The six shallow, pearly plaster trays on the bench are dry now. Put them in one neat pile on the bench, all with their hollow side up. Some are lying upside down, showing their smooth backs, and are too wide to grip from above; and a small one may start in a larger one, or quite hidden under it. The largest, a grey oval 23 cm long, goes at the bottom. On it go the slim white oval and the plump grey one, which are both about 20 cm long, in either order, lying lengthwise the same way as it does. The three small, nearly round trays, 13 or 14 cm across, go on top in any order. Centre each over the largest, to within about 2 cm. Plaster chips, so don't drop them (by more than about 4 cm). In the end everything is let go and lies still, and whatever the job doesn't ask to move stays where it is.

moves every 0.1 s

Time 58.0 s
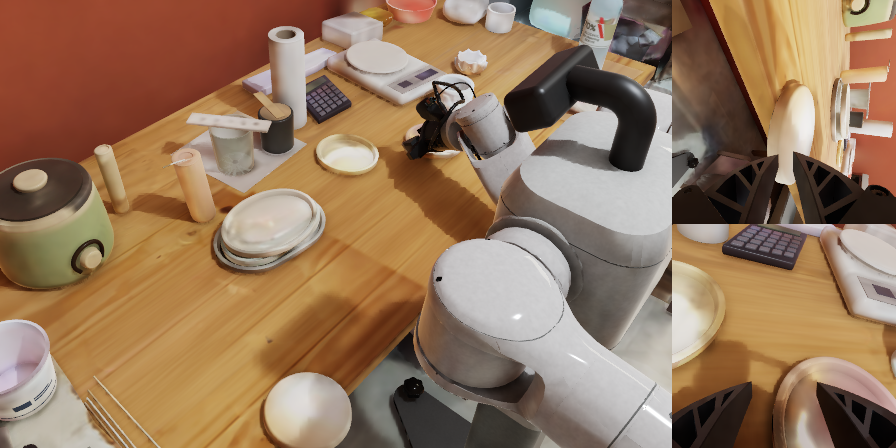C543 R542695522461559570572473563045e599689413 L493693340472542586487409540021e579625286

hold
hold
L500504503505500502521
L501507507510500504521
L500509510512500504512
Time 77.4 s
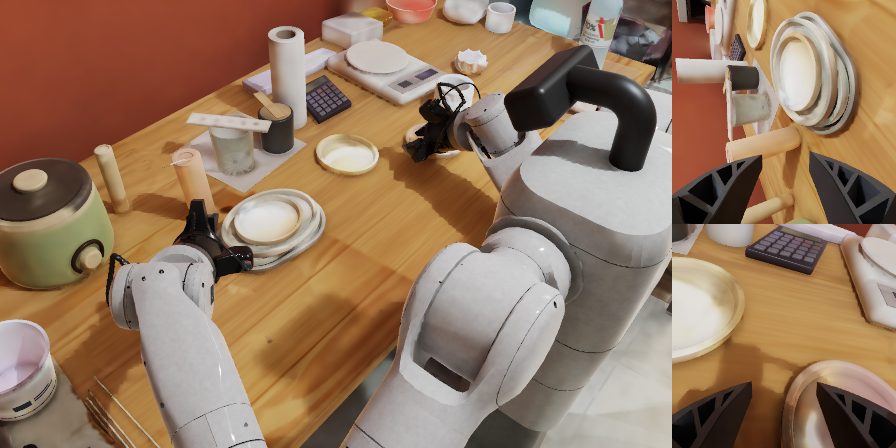C543 R542696519449559563562474574045e605689415 L452667420503550587499587450044e488650294

R515498493501481498500e543495515
R511498498501492498500e521496508
R504499501
hold
hold
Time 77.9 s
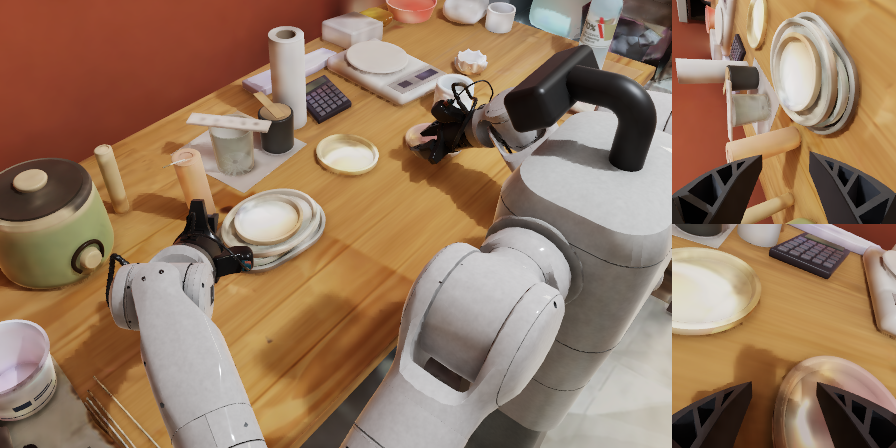C543 R545695518443559557552472581045e615688418 L453667420503550587499587450044e488650294

hold
hold
R501502500500500500484
R501505500500500500484
R501506500500500500491
R501506500
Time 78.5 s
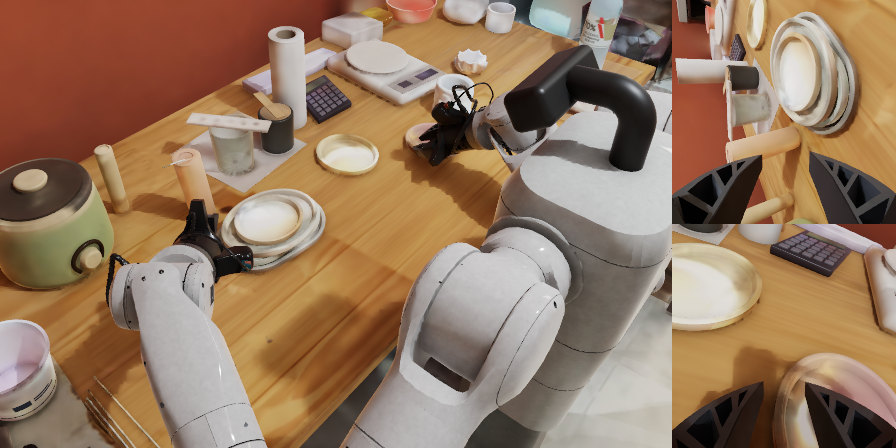C543 R545697518443559557552472581029e615688417 L453667420503550587499587450044e488650294

R501506501e490502494
R501505501e488502493
R500504500
R500503500
R500504500
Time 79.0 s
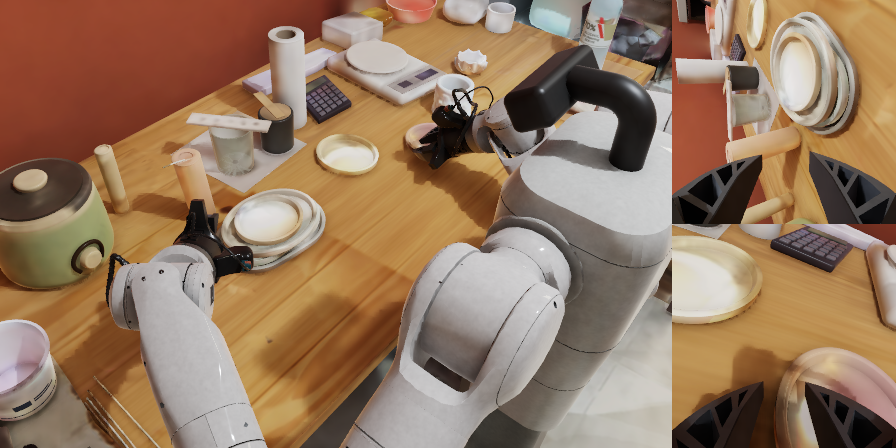C543 R546699518443559557552472581029e612688415 L453667420503550587499587450044e488650294

R501504501
R501504500
R501504500e492501495
R501504500e490501495
R500504501
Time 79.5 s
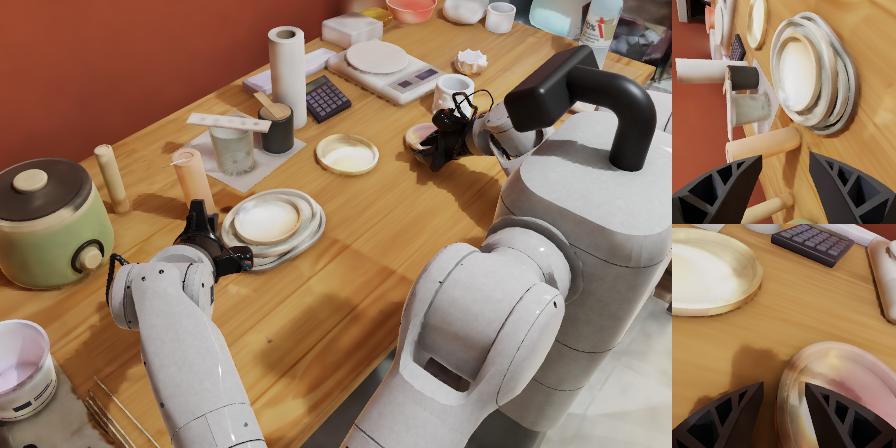C543 R546701518443559557551472581029e610688414 L453667420503550587499587450044e488650294

R500504501
R500503501
R500502500
hold
hold
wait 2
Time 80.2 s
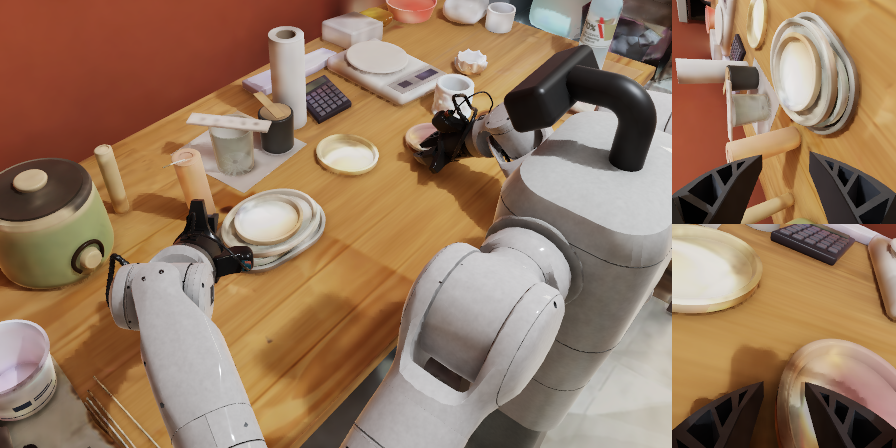C543 R546701519443559557552472581029e609688413 L453667420503550587499587450044e488650294

R500501500500501500471
R500501500500500500471
R500501500499500500485
R500500500499500500490
R500500500500500500490
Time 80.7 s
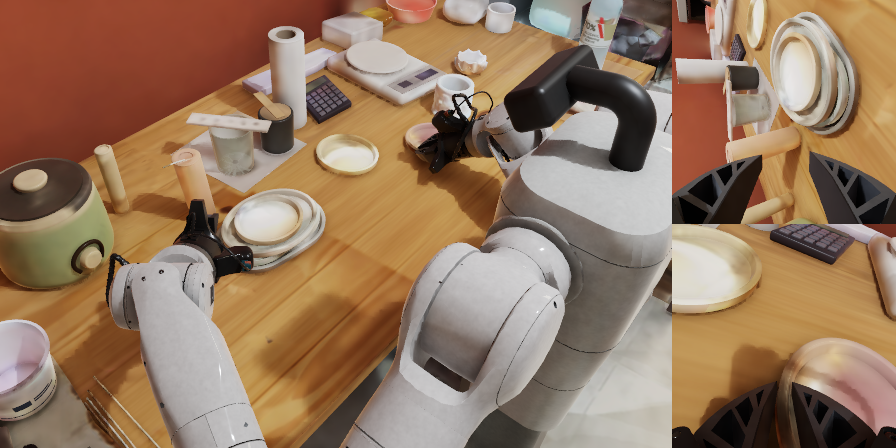C543 R546702519443559557552473581011e609688413 L453667420503550587499587450044e488650294

R500500500500500500490
R500494500
R500488500
R500483501
R499481502
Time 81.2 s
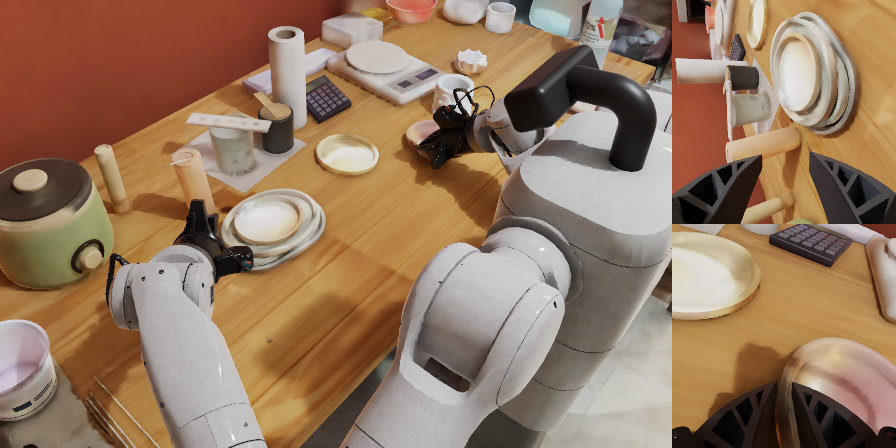C543 R546698518443560556552474581011e610688415 L453667420503550587499587450044e488650294

R499481502
R499483501e492501505
R499488501e491501501
R499493501
R500496501
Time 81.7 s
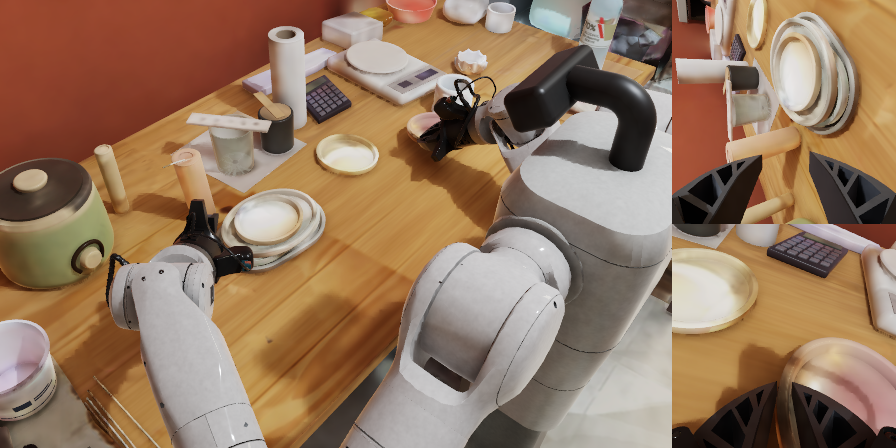C543 R546694518443560556552473581011e608689417 L453667420503550587499587450044e488650294

R499496501
R499497501
R500498501
hold
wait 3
R492499497500498500490e498500501
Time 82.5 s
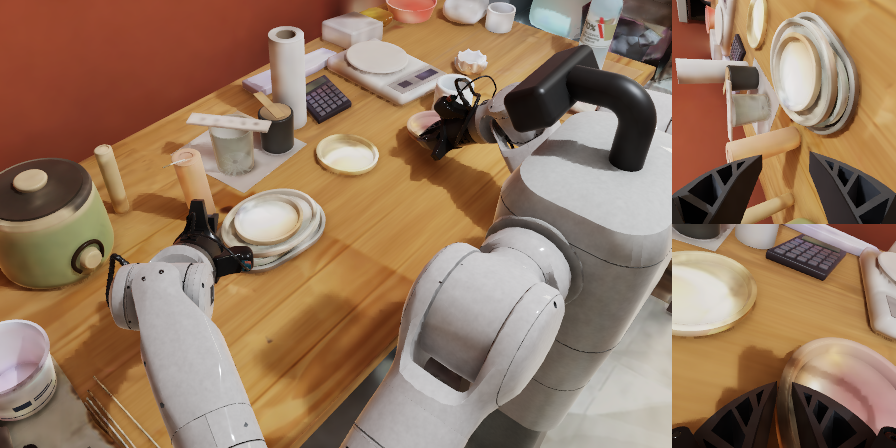C543 R546693519443559557552473581011e607689417 L453667420503550587499587450044e488650294

R470498487499492502490e494500505
R442496473498484504490e489501509
R420493457498478504490e484500513
R408489441498473504490e480500516
R404487426499468503490e477499518
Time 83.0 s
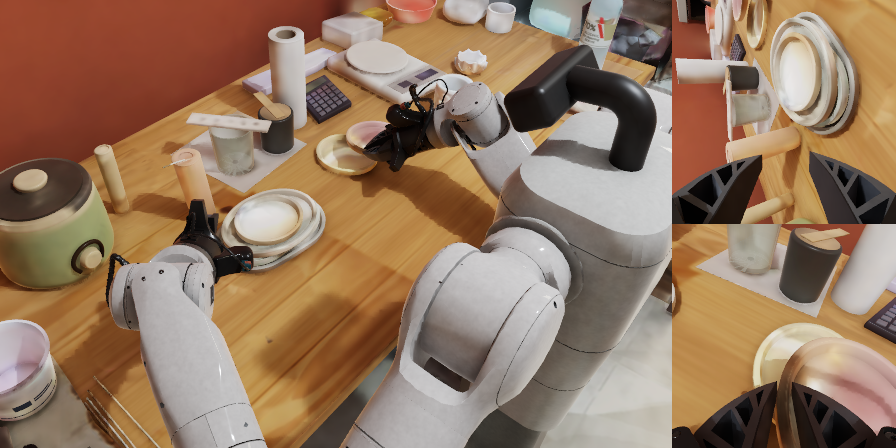C543 R511689499423556531522477595011e601689422 L453667420503550587499587450044e488650294

R410486415500466502490e476497519
R421487407501466500490e476496518
R437490407503468499490e477495517
R453495413504471498490e480494515
R468500425504475497490e483494514
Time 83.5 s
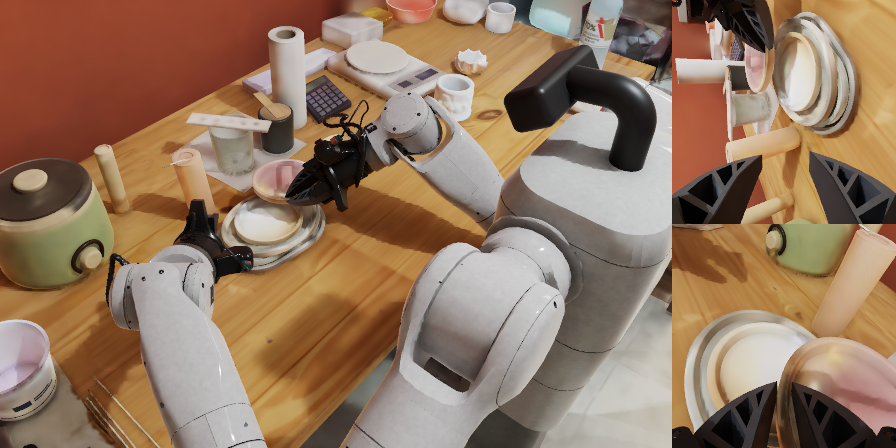C543 R478684455418556488469474591011e590687431 L453667420503550587499587450044e488650294

R480502443504481496490e487495511
R490503466503489497490e492497507
R497502487501496499490e497499502
R500503497
R500502499
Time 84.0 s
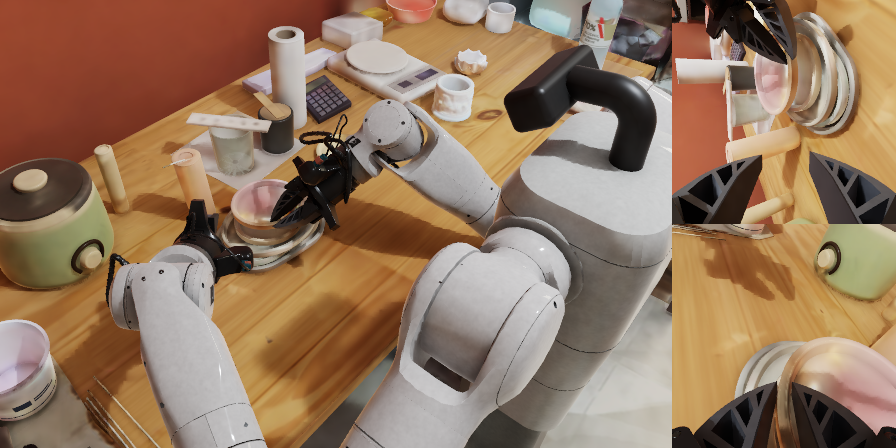C543 R473684443422559479456472585011e587685433 L453667420503550587499587450044e488650294

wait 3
R500503500
R500504500
R500504500
R500504500
R500504500e505499507
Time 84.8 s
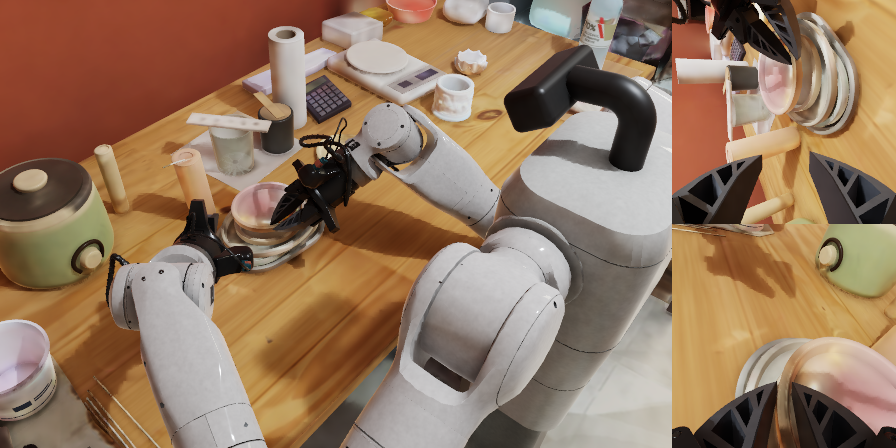C543 R473686443422559479456472586011e587686433 L453667420503550587499587450044e488650294

R500504500e505499508
R501504501
R501503500
R501504500
R500505500
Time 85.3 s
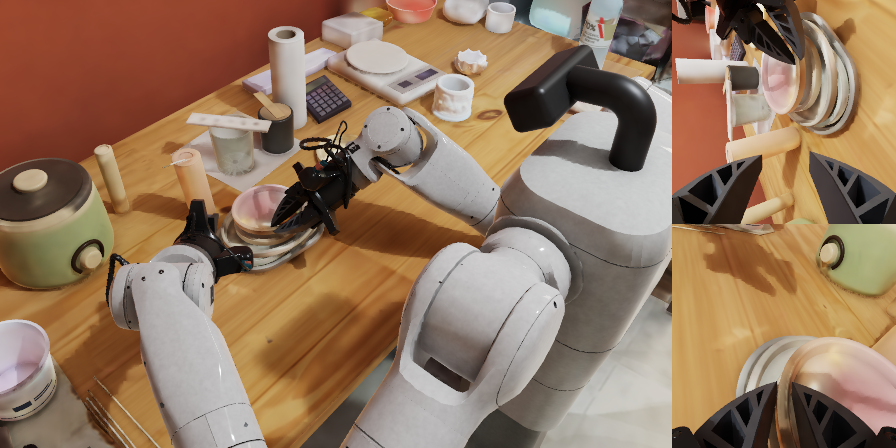C543 R473687443422559479456472586011e589686434 L453667420503550587499587450044e488650294

R500505500
R500504500
R500503499
hold
Re502499505
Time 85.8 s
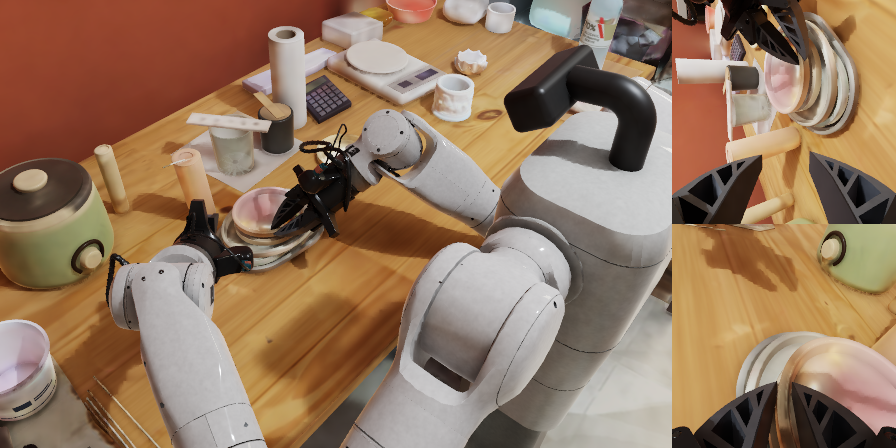C543 R473689443422559479456472586011e589686434 L453667420503550587499587450044e488650294

Re502499505
hold
hold
hold
hold
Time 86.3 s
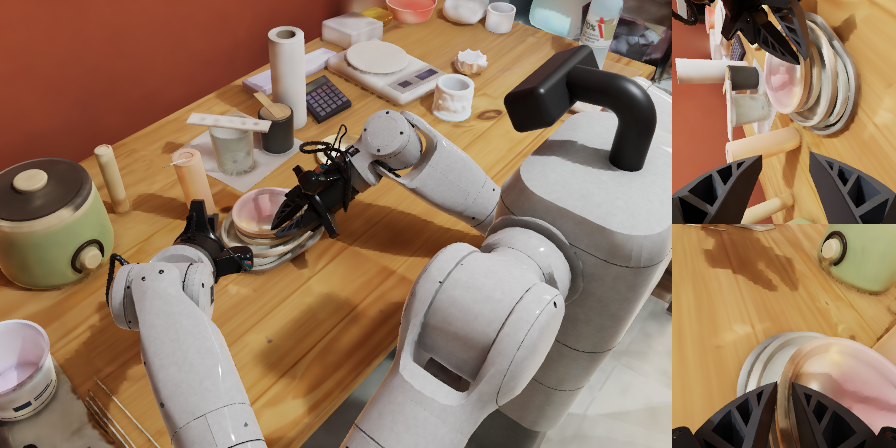C543 R473689443422559479456472585011e590686435 L453667420503550587499587450044e488650294

hold
hold
R500500501500500500514
R500500501500500500511
R501500500500500500508
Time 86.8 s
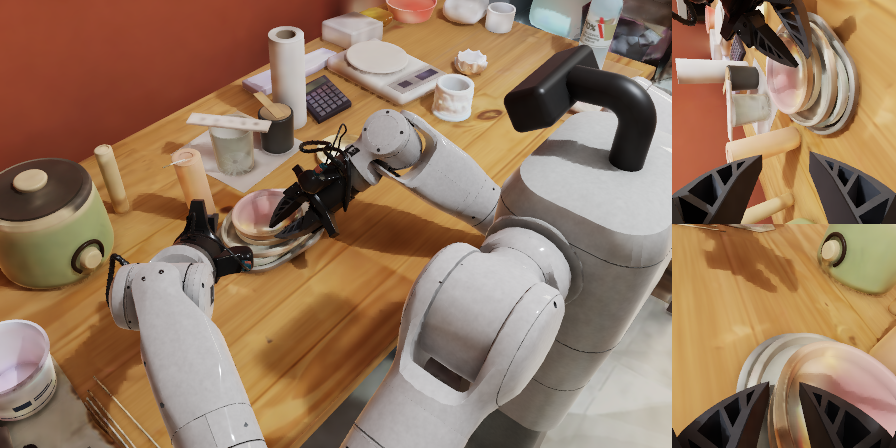C543 R473688443422559479456472585022e589685435 L453667420503550587499587450044e488650294

hold
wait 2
R501494499
R501488498
R500484498
R500485497
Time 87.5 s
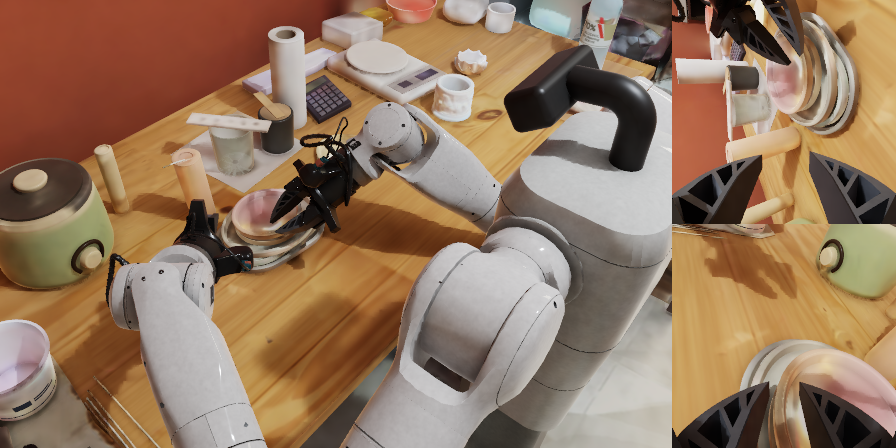C543 R474684442422559479456473586022e589685437 L453667420503550587499587450044e488650294

R501485497
R501487497
R500492499
R500498500
hold
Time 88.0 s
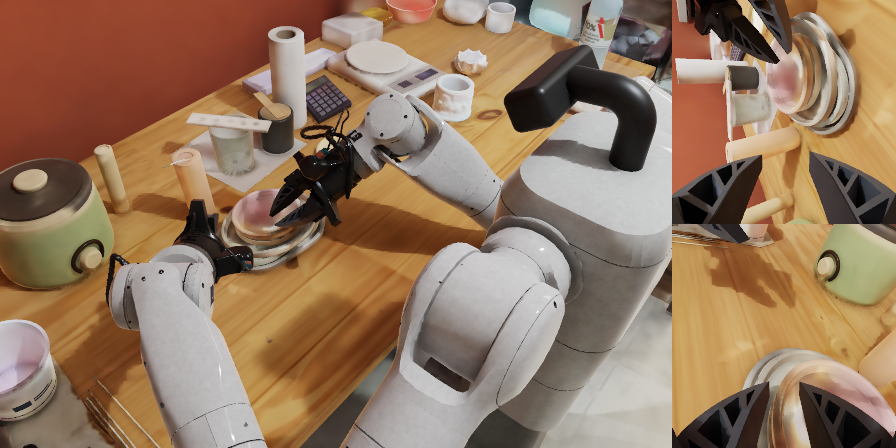C543 R474680442422559479456472586022e588684438 L453667420503550587499587450044e488650294

hold
R500499513500505500500e500501498
R502498549499519502500e503503492
R513500592499535504500e506506483
R534508619499544502500e508507477
R556517620498546499500e508507477
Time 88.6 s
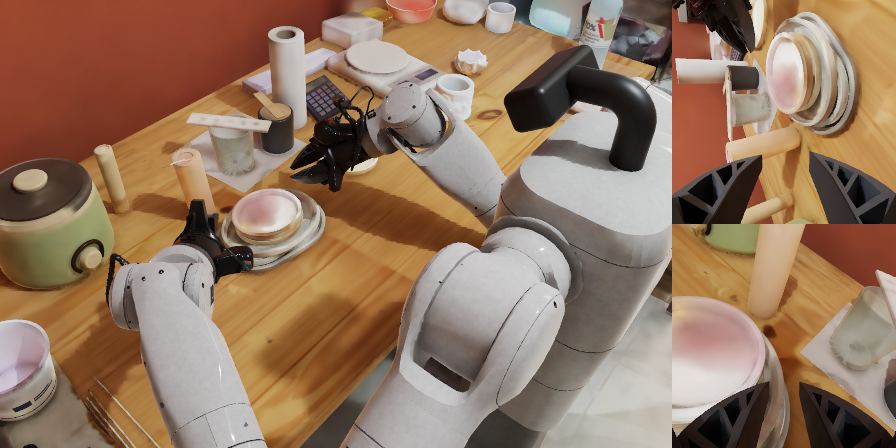C543 R484682481421557521505472596022e590686432 L453667420503550587499587450044e488650294

R566521600498541498500e508505479
R552517562499527498500e506503485
R523508524499511499500e502501493
R504501504
hold
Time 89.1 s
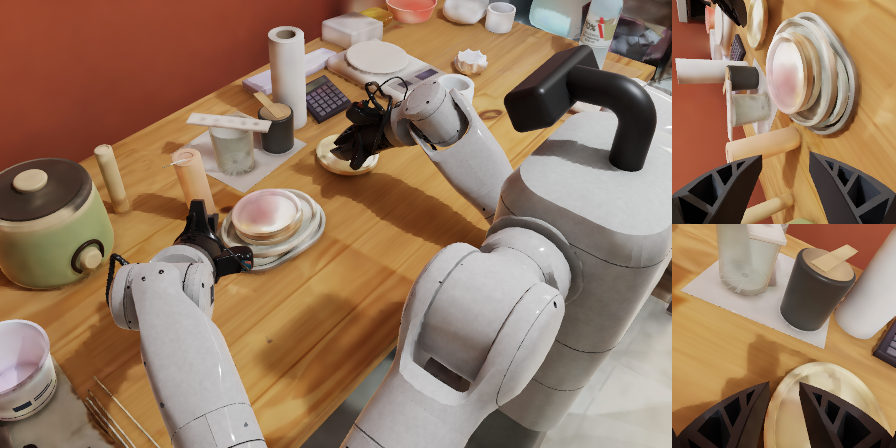C543 R500688503432559544534472590022e592688426 L453667420503550587499587450044e488650294

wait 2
R501506500500500500507
R501511500500500500507
R502515499
R501513499e490500481
R501512500e487500480
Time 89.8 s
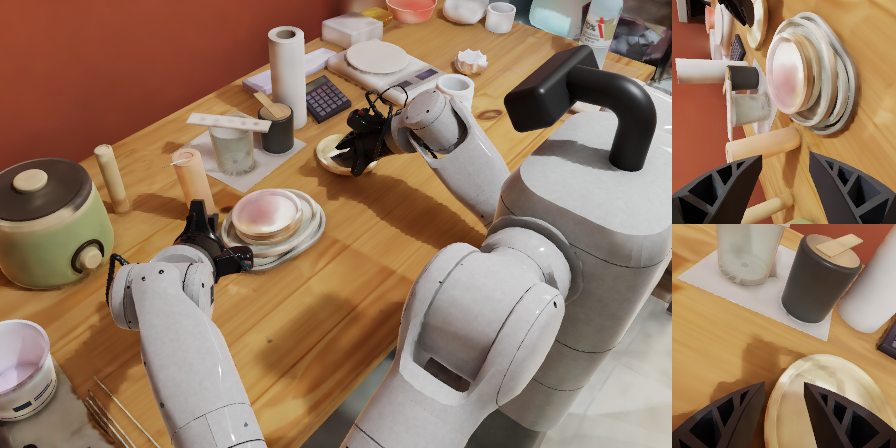C543 R501692503432559544534472590028e590688422 L453667420503550587499587450044e488650294

R500511498499499500500
R501509499
R501508500e493499490
R501507501e491499488
R500507500
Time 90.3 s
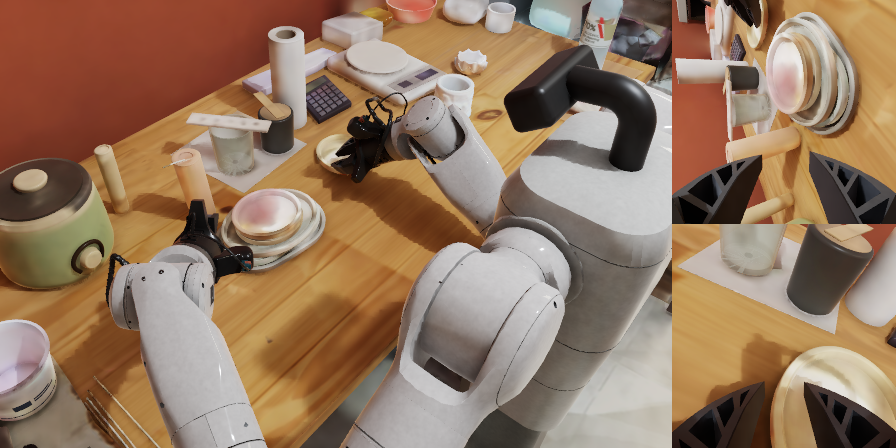C543 R501696503432559543533472590028e587688417 L453667420503550587499587450044e488650294

R501507501
R501507501
R501506500
R500505500
R500505500
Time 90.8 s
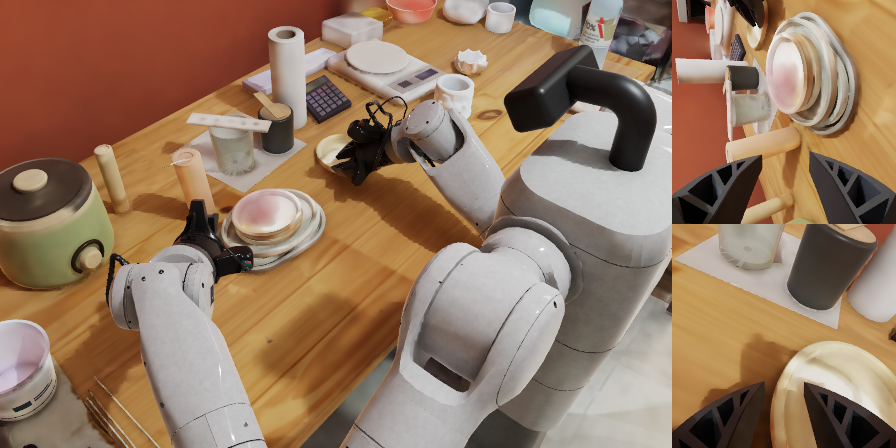C543 R501698503432559544533472590028e587688416 L453667420503550587499587450044e488650294

R501505500e497499495
R501505500e497499495
R500505500
R500505500
R501505500
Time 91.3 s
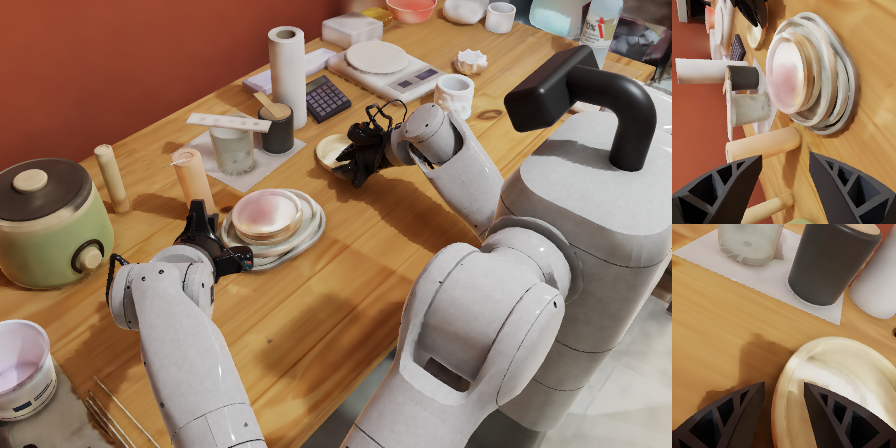C543 R501700503432559543533472590028e586687415 L453667420503550587499587450044e488650294

R501505500
R501505500
R500504500
R500504500
R500503500
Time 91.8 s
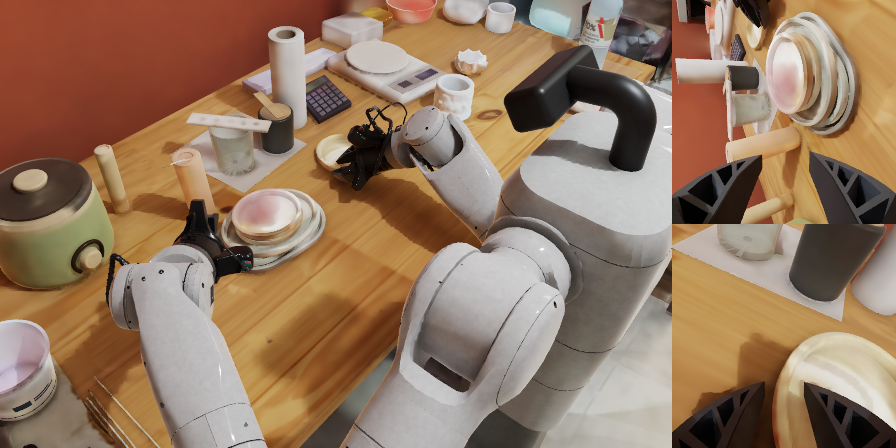C543 R501701504432559543533472590028e586687414 L453667420503550587499587450044e488650294

R501503500
R501502500
hold
hold
hold
R500501499499500500473
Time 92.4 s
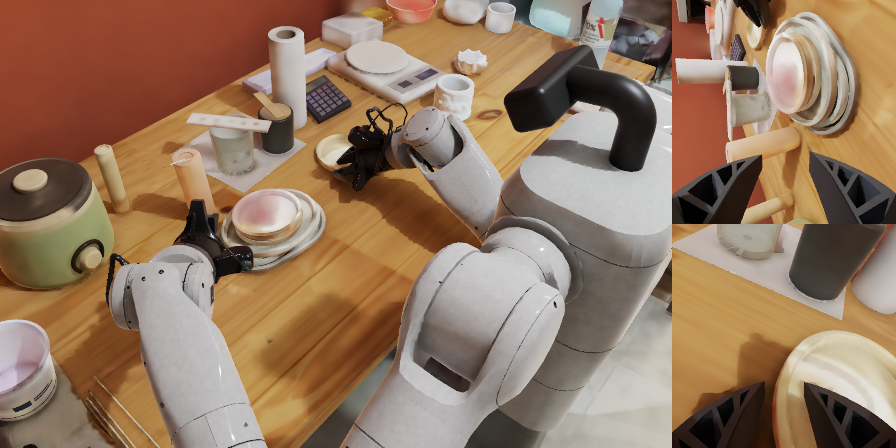C543 R501702504432559543533472590021e586687414 L453667420503550587499587450044e488650294

R500501499499500500473
R500500500500500500486
R500500500500500500490
R500500500500500500490
R500500500500500500490
R500494500
R500488500
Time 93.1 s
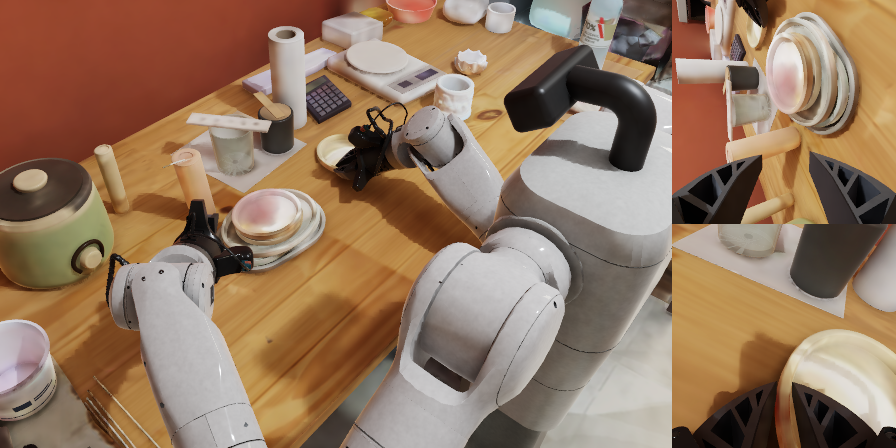C543 R502701503432560543533473590012e586687414 L453667420503550587499587450044e488650294

R499483501
R498481501
R499481501
R499484501
R499484502
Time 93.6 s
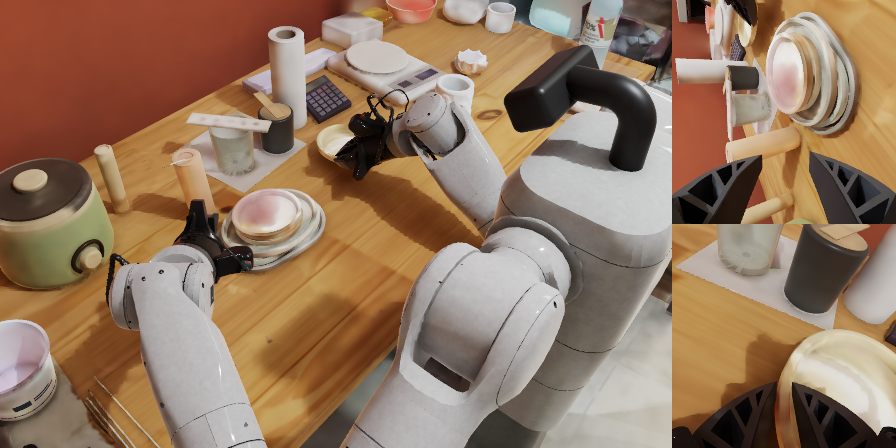C543 R502694503432560543533473590012e585687417 L453667420503550587499587450044e488650294

R499483501e491498502
R499481501e489497501
R499480501
R500481501
R500484502
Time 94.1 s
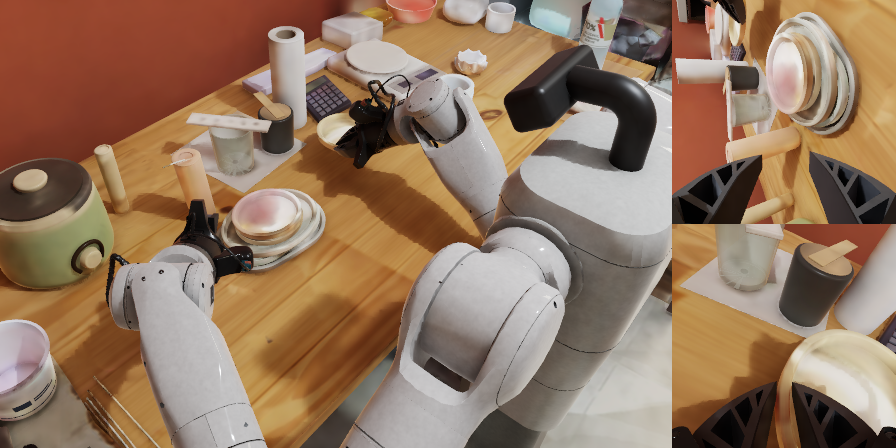C543 R502687503432560543533473590012e582686419 L453667420503550587499587450044e488650294

R499484501e490497501
R499483501e488497501
R498481500
R500482501
R500481501
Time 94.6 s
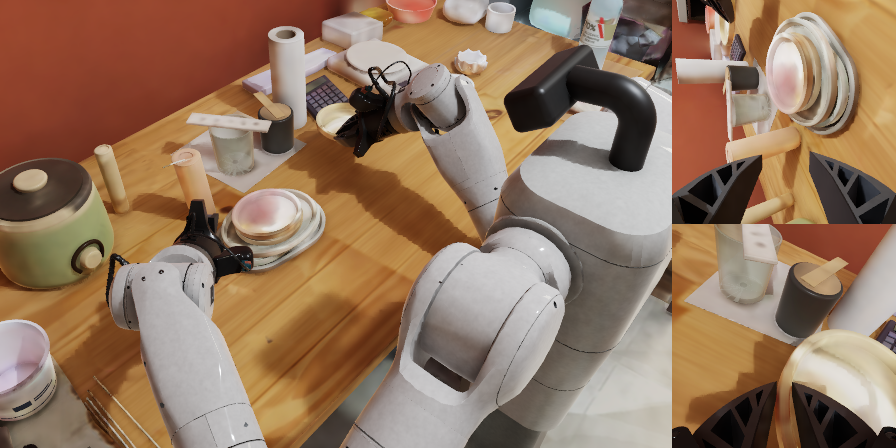C543 R502680503432560542533473591012e579685421 L453667420503550587499587450044e488650294

R499484502e491497503
R499490501e492497498
R499495500
R500497501
R500497501
R500497500
R500497500
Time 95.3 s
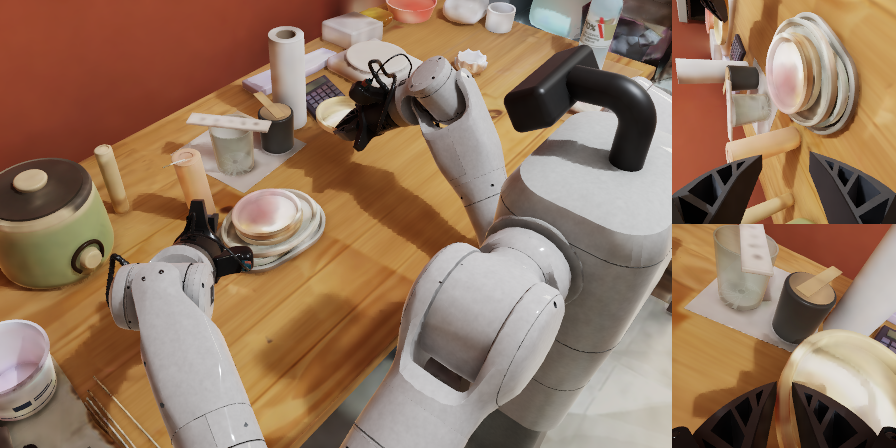C543 R502678504432560543533473590012e577685422 L453667420503550587499587450044e488650294

R500498500
hold
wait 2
R496498498501498501490e501500501
R486493491502493502490e502500507
R474488482504487502490e505500514
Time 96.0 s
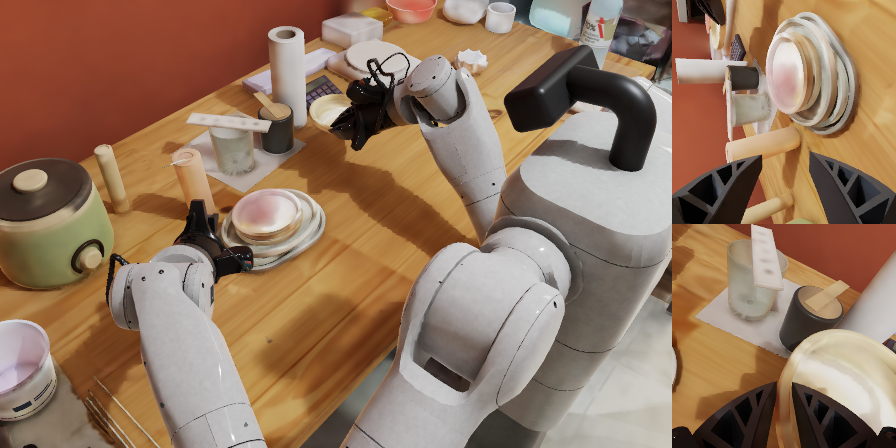C543 R497675501428557539527471592012e578685424 L453667420503550587499587450044e488650294

R464484471505481502490e507500521
R460485461506476502490e510499526
R461489451506473502490e513498530
R466497445505472500490e515496532
R474505440504471498490e515494533
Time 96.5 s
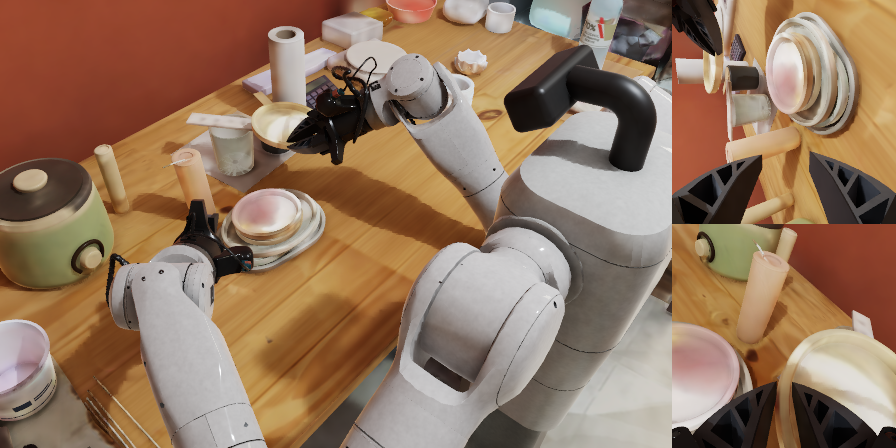C543 R478669476415552506485464592012e583683438 L453667420503550587499587450044e488650294

R483512440502472497490e515492533
R493519444500474495490e516491532
R501524451499477494490e515490529
R507524460498481494490e514490525
R511523469498485494490e512491521
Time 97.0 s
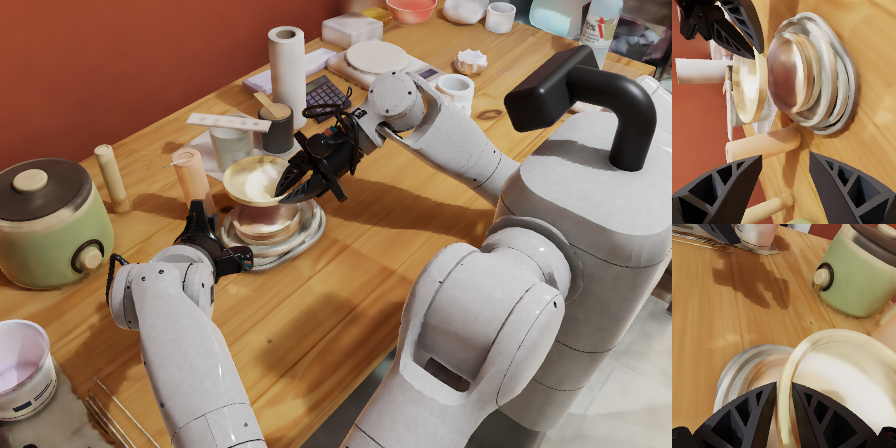C543 R476677449424557469445469578012e590679451 L453667420503550587499587450044e488650294

R510518479498489495490e509492516
R507512489499494496490e505495510
R503506497e502498504
R501502500
hold
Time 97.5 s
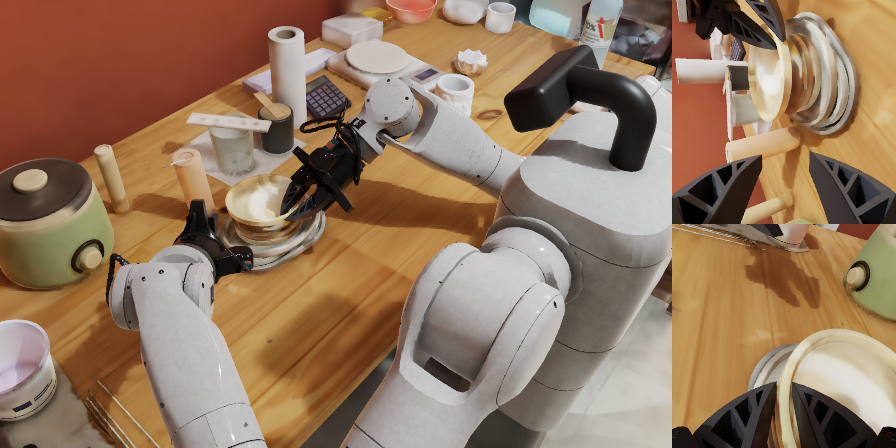C543 R478681444429559463438472574012e593677455 L453667420503550587499587450044e488650294

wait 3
R500503500
R500504500
R500505500
R500504500
R500504500e505498505
R500504500e505497505
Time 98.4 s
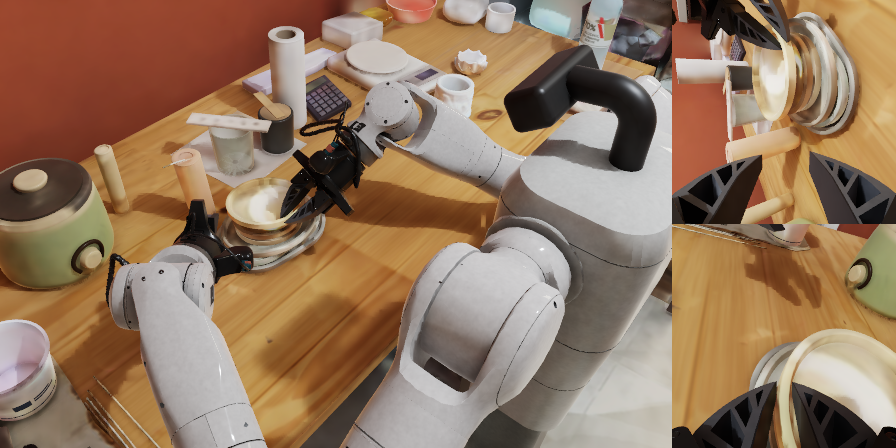C543 R478683444429559462438473574012e593677455 L453667420503550587499587450044e488650294

R501505501
R500504500
R500504500
R500504500
R500504500
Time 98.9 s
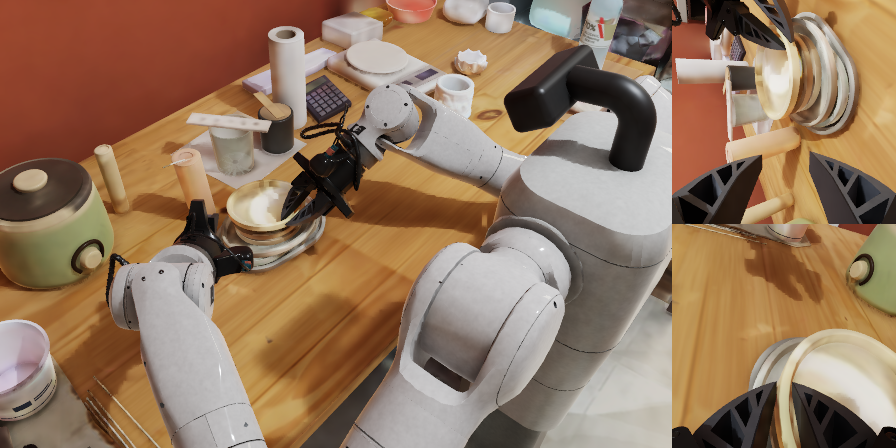C543 R478684445429559463438472574012e594677456 L453667420503550587499587450044e488650294

R500505500
R500504500
R500502499
hold
hold
hold
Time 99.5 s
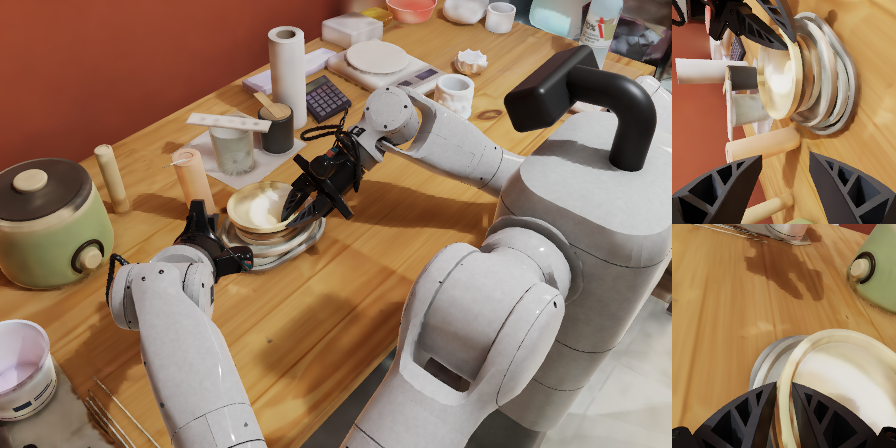C543 R478685445429559463438472574012e595677455 L453667420503550587499587450044e488650294

R500501500500500500514
R500501500500500500511
R500501500500500500508
hold
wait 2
R501494499
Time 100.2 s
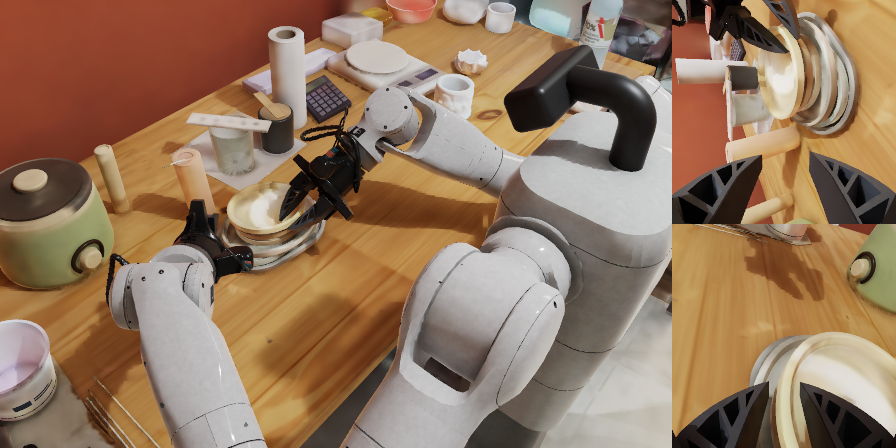C543 R478685445429559463438473574022e595677456 L453667420503550587499587450044e488650294

R501488498
R501484498
R502484498
R502484498
R502486499
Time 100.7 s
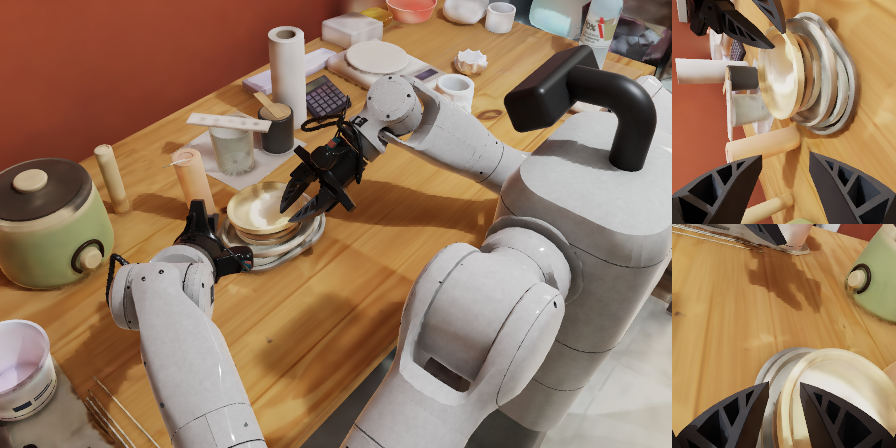C543 R479679443429560463438473574022e593676457 L453667420503550587499587450044e488650294

R501491501e501495507
R500496502e502496506
R500500502
R501500500
hold
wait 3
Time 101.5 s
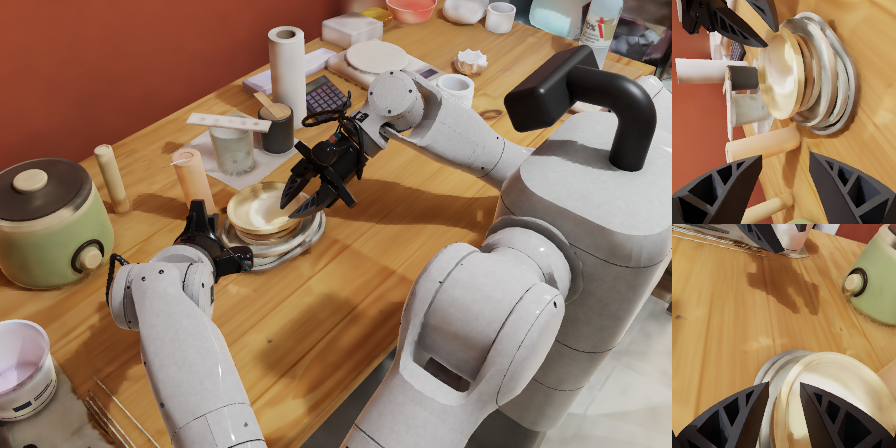C543 R479677443429559463438472574022e594675459 L453667420503550587499587450044e488650294

R503495502500500500540
R506490503500500500540
R507487505500500501540
R507486506500500501534
R507487506500500500522e505491511
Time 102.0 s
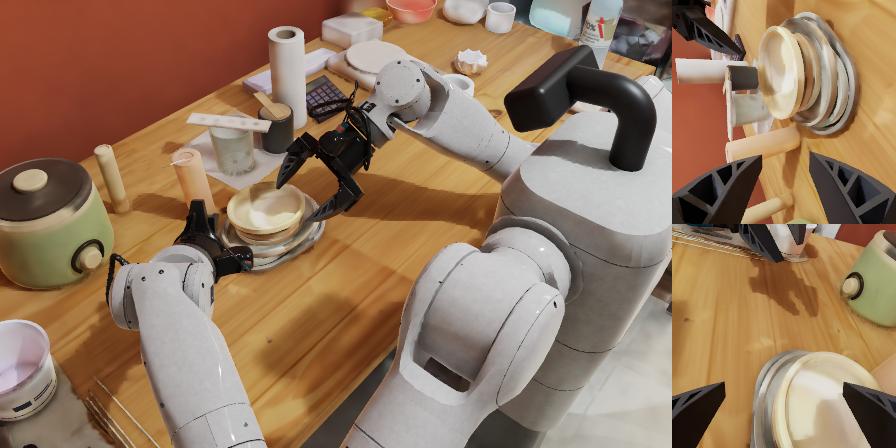C543 R482672444429559462438473574084e595673461 L453667420503550587499587450044e488650294

R507486506500500500509e505490513
R506490505
R506489504
R506487505
R507486506
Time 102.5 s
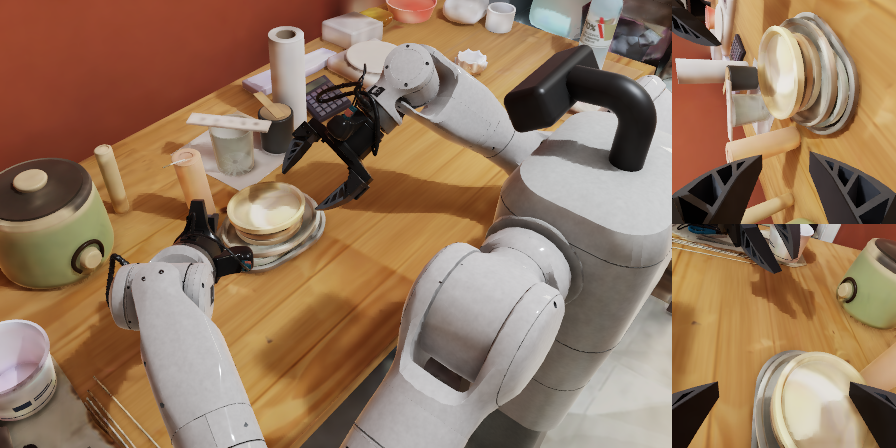C543 R486667446429559462438473574089e597670465 L453667420503550587499587450044e488650294

R507487505e507489512
R507486505e508488513
R507488506
R506490504
R503494503
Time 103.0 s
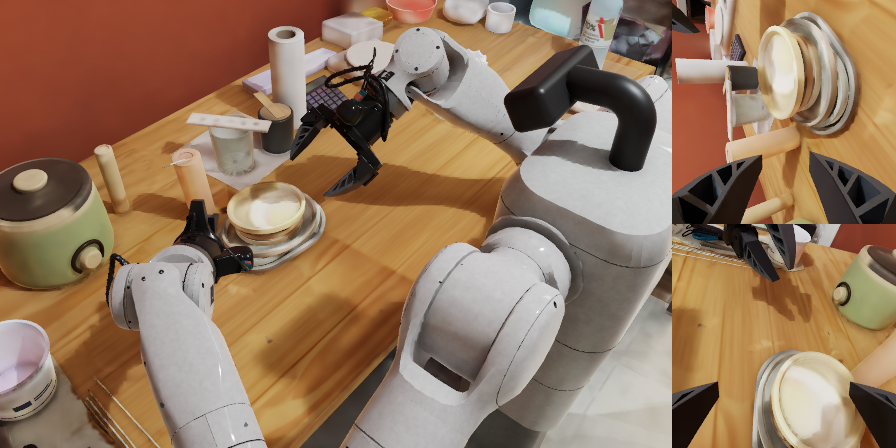C543 R489661448429559462438473574089e599666469 L453667420503550587499587450044e488650294

R501497502
hold
hold
hold
hold
